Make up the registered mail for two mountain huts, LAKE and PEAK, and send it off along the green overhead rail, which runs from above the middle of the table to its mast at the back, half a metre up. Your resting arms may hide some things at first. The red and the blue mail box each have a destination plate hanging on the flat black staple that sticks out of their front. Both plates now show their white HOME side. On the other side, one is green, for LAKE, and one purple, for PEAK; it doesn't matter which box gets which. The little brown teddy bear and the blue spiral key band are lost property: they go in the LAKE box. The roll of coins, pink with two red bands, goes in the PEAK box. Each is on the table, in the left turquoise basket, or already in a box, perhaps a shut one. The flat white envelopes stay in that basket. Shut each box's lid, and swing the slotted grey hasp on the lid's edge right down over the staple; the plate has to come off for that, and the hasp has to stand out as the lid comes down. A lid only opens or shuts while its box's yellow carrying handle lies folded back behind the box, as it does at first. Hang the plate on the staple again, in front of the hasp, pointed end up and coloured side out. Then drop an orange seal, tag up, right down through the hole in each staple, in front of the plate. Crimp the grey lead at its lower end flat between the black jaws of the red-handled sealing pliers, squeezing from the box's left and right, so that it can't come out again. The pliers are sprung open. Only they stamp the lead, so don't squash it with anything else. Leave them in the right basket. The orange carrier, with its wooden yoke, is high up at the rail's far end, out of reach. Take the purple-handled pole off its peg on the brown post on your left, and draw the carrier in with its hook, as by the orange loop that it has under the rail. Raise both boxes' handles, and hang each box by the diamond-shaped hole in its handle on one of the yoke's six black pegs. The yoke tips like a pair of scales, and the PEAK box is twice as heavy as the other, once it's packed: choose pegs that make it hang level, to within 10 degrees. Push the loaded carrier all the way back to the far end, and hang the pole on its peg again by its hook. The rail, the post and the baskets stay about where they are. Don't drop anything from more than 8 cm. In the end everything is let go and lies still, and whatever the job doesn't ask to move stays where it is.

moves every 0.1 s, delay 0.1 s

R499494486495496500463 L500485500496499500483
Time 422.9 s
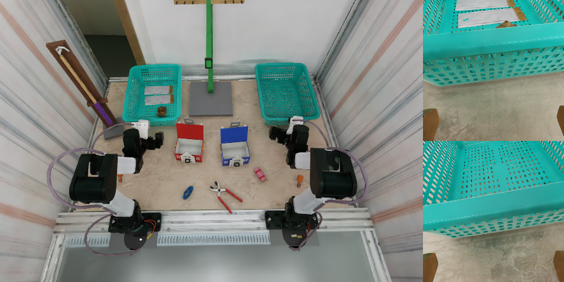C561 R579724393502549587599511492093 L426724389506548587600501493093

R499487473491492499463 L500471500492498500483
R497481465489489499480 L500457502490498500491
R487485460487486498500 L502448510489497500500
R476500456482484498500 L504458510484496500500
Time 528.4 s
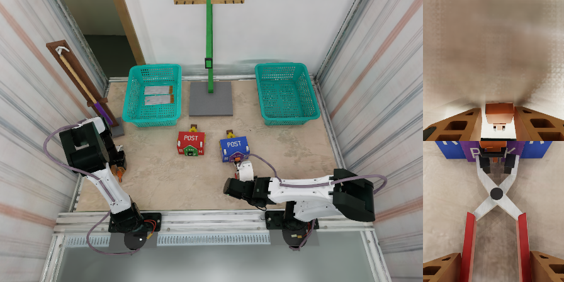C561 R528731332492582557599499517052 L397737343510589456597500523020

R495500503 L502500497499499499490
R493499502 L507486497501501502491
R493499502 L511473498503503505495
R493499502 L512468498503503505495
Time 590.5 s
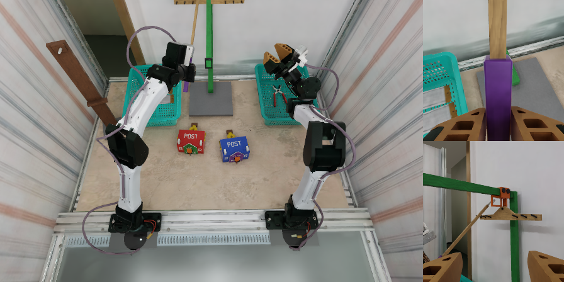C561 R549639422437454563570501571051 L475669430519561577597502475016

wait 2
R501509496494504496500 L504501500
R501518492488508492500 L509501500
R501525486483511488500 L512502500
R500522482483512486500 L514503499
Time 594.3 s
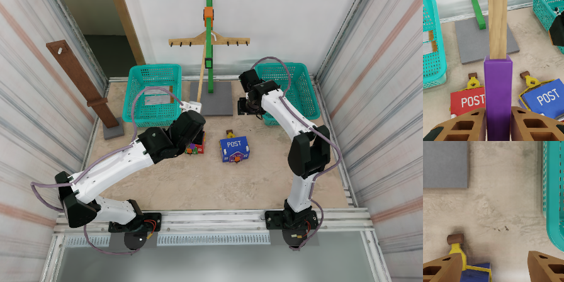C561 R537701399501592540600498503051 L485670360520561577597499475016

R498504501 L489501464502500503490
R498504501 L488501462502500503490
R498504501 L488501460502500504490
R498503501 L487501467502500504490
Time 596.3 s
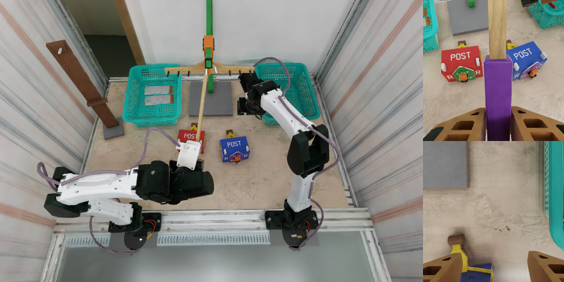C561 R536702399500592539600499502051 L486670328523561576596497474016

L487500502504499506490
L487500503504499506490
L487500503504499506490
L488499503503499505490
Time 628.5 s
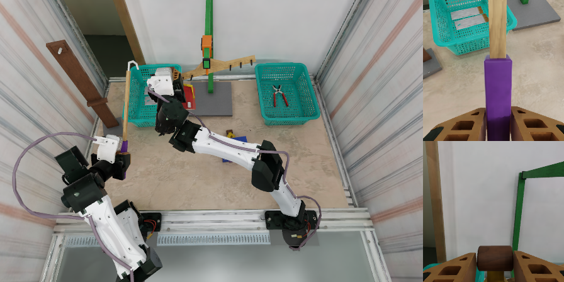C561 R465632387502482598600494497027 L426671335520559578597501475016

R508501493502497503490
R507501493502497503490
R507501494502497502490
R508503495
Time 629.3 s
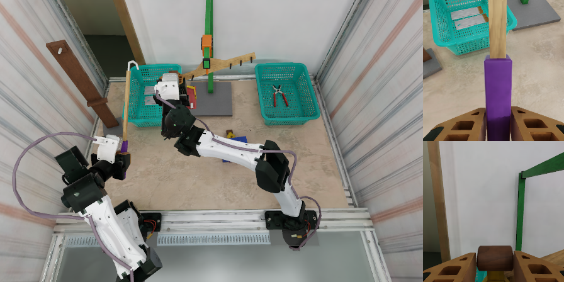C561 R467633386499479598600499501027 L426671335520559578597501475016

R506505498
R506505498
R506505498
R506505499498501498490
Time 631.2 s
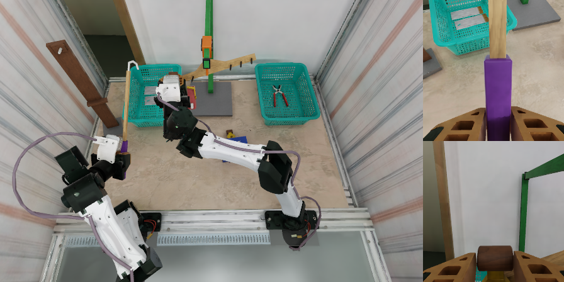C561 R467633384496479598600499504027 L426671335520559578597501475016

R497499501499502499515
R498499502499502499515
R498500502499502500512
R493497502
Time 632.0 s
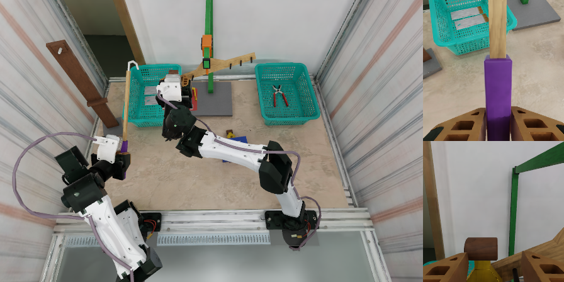C561 R470632384503482598600499497041 L426671335520559578597501475016

R488501502503496499500
R489504501502496498500
R493502489501497499500
R499496476
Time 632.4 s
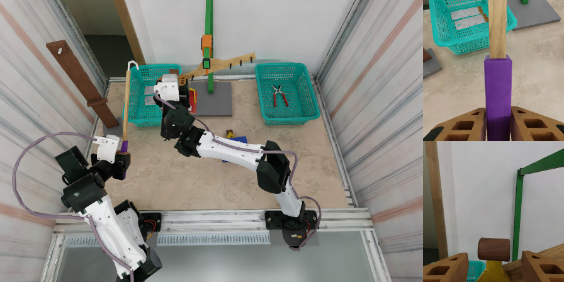C561 R467634385499481598600496500041 L426671335520559578597501475016

R503495469
R505495464
R511489467501502504500
R519483477501504506500
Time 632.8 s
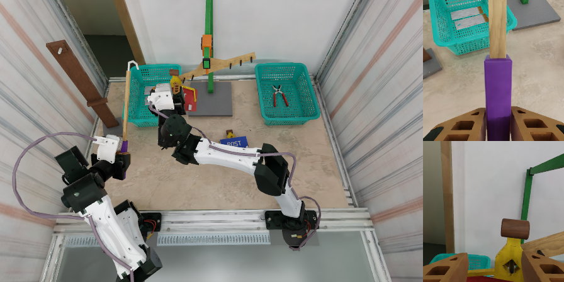C561 R462638377494481598599491505041 L426671335520559578597501475016

R524480481501505507500
R525481483500505507500
R523483481499504506500
R522482480499503506500
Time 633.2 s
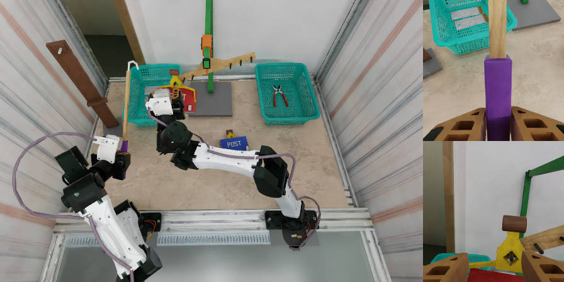C561 R463637374495480598600492503041 L426671335520559578597501475016

R522482481499503506500
R522483482499503507500
R521484483499504506500
R521486486499503506500
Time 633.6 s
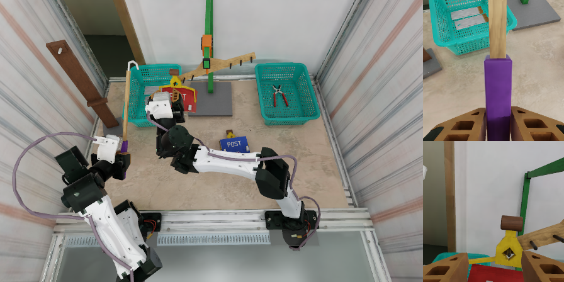C561 R463635370495479598600492503041 L426671335520559578597501475016

R520486489499503506500
R520487491499503505500
R520486492499503506500
R520487492499503506500
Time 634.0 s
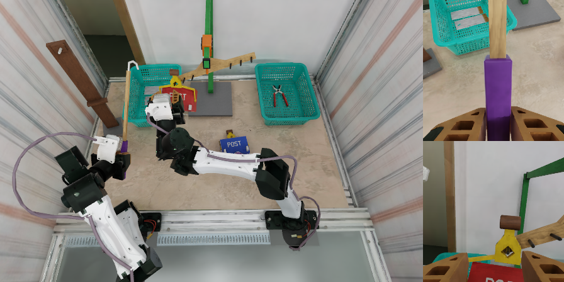C561 R464635370496479598600493503041 L426671335520559578597501475016

R519487492498503506500
R517487493499502505500
R512489495499502504500
R506496498
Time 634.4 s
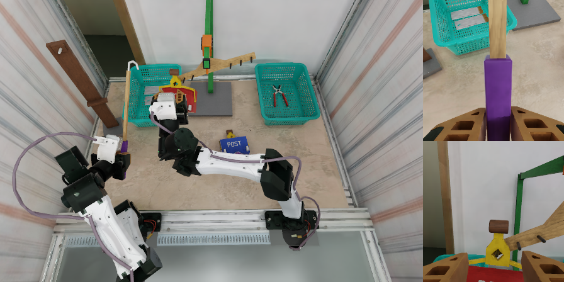C561 R468631368499480598600498501041 L426671335520559578597501475016

R499503500
R495506501
R495505501
R495505501
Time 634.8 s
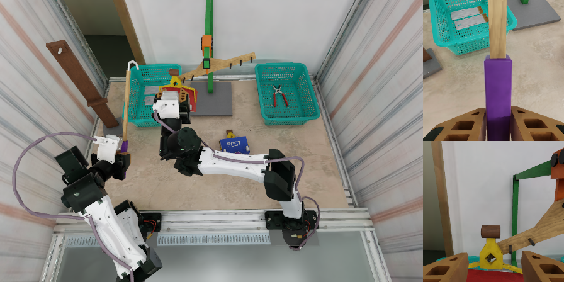C561 R469630367500480598600499500041 L426671335520559578597501475016

R495505501
R495505501
R495505501
R495505501
R495504501
R496504501
R496504501
R496504501
R497503501
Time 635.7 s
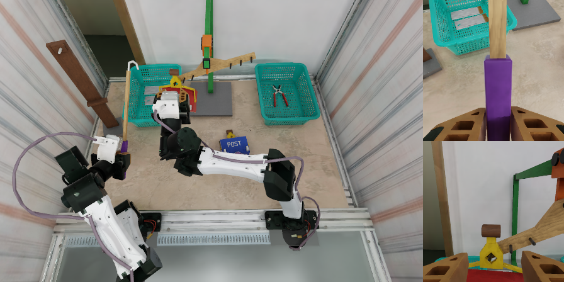C561 R469631368500480598600499500041 L426671335520559578597501475016

R498502500
hold
hold
hold
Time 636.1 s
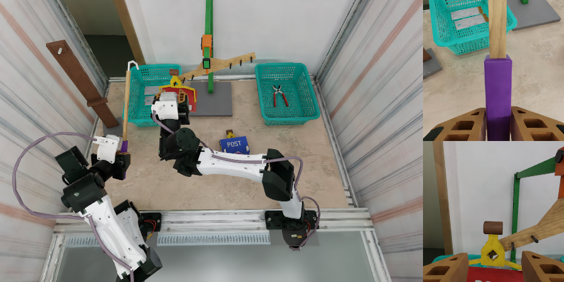C561 R468632368500481598600498500041 L426671335520559578597501475016

R512506504501499500511
R525513507501499500511
R537517511501499501506
R538497508502499507500
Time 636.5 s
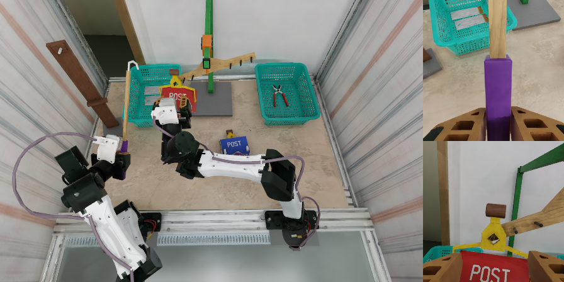C561 R470644369497484599599485501051 L426671335520559578597501475016

R547483510504500513500
R549483509504499514500
R553494511504499512500
R542493509504499512500
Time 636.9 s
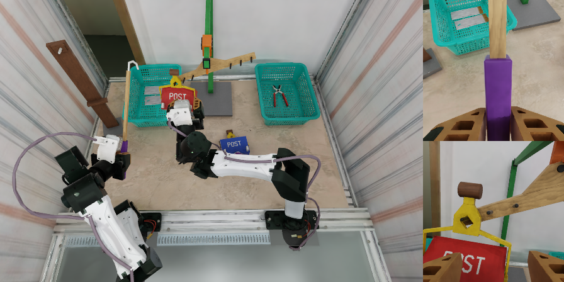C561 R482647372498484599599486499051 L426671335520559578597501475016

R541493509503497510500
R542494508503495508500
R549498509502495505500
R539493508502496505500
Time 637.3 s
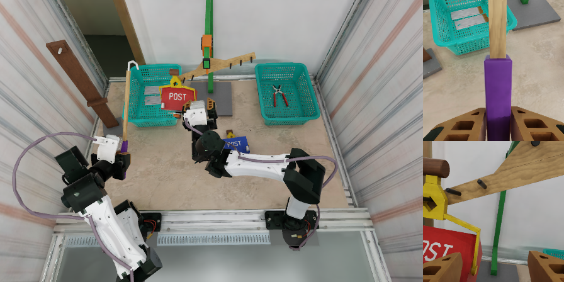C561 R494651375496485599599485501051 L426671335520559578597501475016

R535497508500494500500
R535503508497491495500
R534506506496491494500
R538507508492491494500
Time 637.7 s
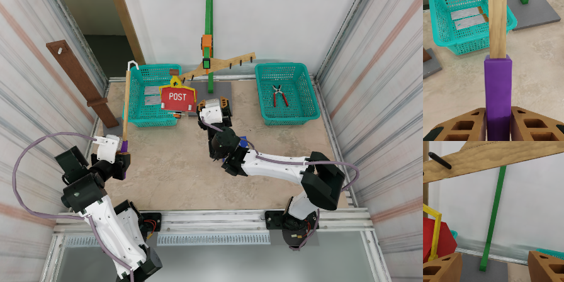C561 R503654378490490599597476508051 L426671335520559578597501475016

R534511508489490493500
R525512505490491495500
R520520505486492495500
R513528504482492495500
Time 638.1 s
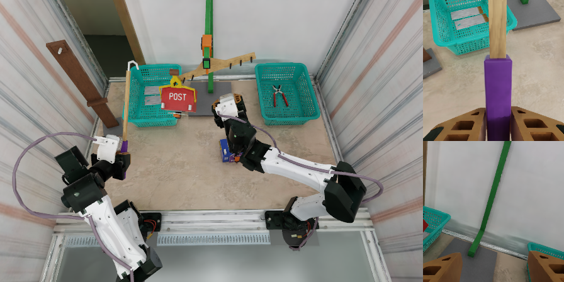C561 R511657381483501599594469516051 L426671335520559578597501475016

R512535504478494495500
R513532505476496497500
R510524504476499500500
R508520504476501502500
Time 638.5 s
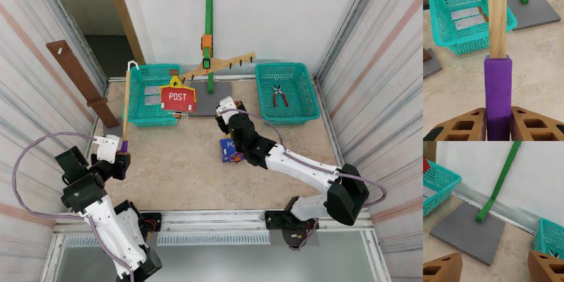C561 R513672382479530593588464532051 L426671335520559578597501475016

R508525505475503503500
R508532506474505502500
R510532505473507502500
R509528505474508503500
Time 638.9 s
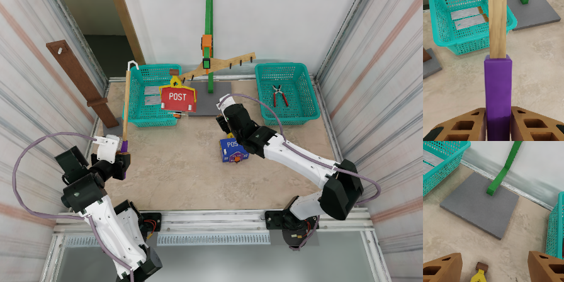C561 R513684384482556581587471540051 L426671335520559578597501475016

R509524504475510505500
R510523504475512505500
R510523504475513505500
R510523504475514504500
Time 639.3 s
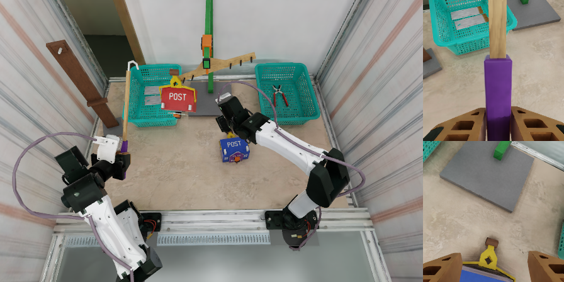C561 R514692385487573567590480540051 L426671335520559578597501475016

R510522503476515504500
R510522502476516504500
R510522501476517504500
R510522502476518504500
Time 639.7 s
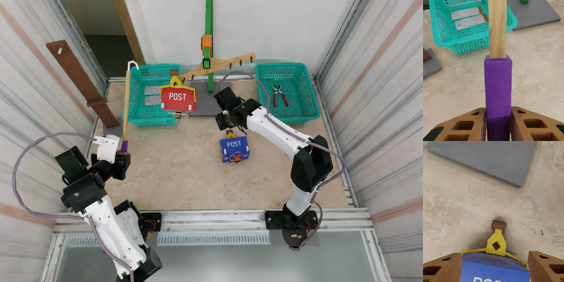C561 R514701387493589544594491532051 L426671335520559578597501475016

R511529503479517503500
R511534503481516503500
R511532502485513502500
R509526505491510502500
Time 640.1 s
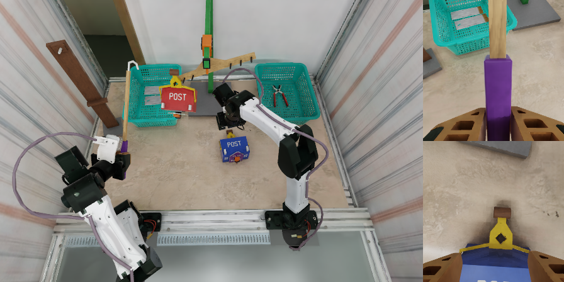C561 R516712387497596527597496523051 L426671335520559578597501475016

R507519508497508502500
R506514509501506502500
R506516510502506502500
R506517511502505502500
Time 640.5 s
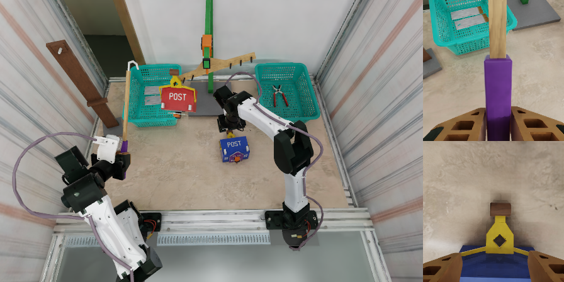C561 R517718386498597523598497521051 L426671335520559578597501475016

R506515512502505502500
R505513513503505502500
R505512512503505502500
R505512511502505501500
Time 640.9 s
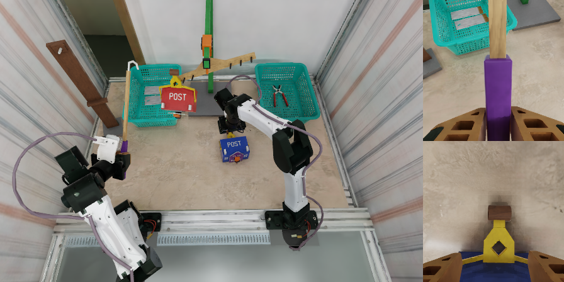C561 R517720387497597523598498520051 L426671335520559578597501475016

R506512511502505501500
R506510510502504501500
R506507509502504501500
R506505509503504501500
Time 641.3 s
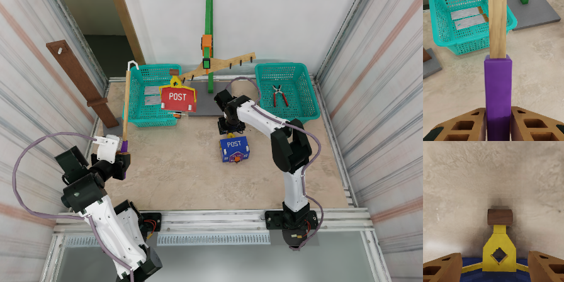C561 R517723388498597523598498520051 L426671335520559578597501475016

R506504508503504501500
R506504508502504501500
R506503508502504501500
R505501508502504501500
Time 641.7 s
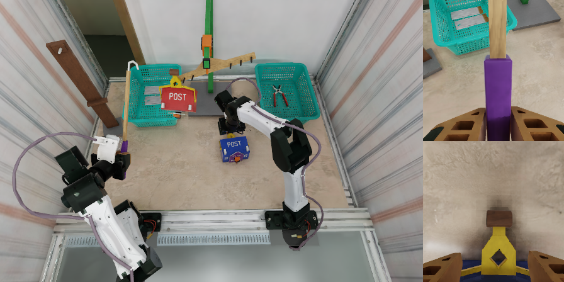C561 R518723389497597524598498519051 L426671335520559578597501475016

R503501505501503501500
R501501502
hold
hold
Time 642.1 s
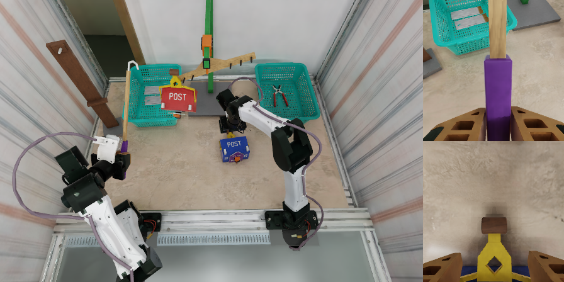C561 R518723390497597525599499517051 L426671335520559578597501475016

hold
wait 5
R500508502
R500517504
R499522506500501499500
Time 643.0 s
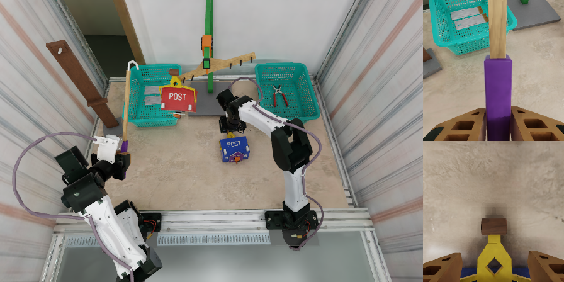C561 R518725390497597525599499516051 L426671335520559578597501475016

R498522507
R496516508
R496507507
R497505506503500501500
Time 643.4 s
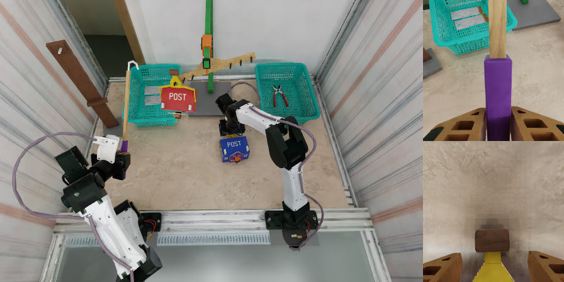C561 R518733391498597523599498516051 L426671335520559578597501475016

R498505506
R498507505
R498508506
R499508506
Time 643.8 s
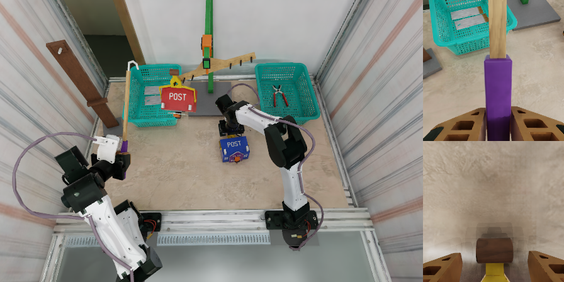C561 R517735392497597524599499516051 L426671335520559578597501475016

R499507505
R500504504501501500461
R500501503501501500461
R500500502501501500478
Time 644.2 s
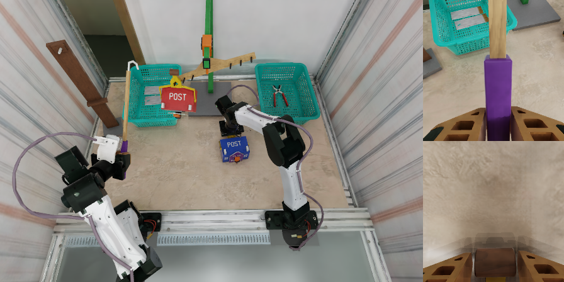C561 R518736393497597524599499515027 L426671335520559578597501475016

R499500502501500500486
R499500502501500500486
R499500502501500500486
R499500502
R499500502
R499500502
R500500502
R499499502
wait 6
R500500502
hold
R500499502
hold
hold
hold
R499485505509500501490
R499470508517500502490
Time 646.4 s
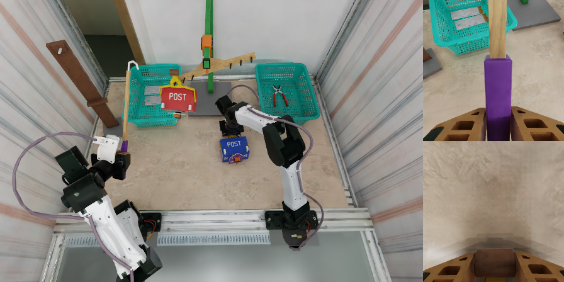C561 R517736393497597524599499515027 L426671335520559578597501475016

R500454507525501503490
R502440507529501504490
R503431499530501504490
R502425492530500504490
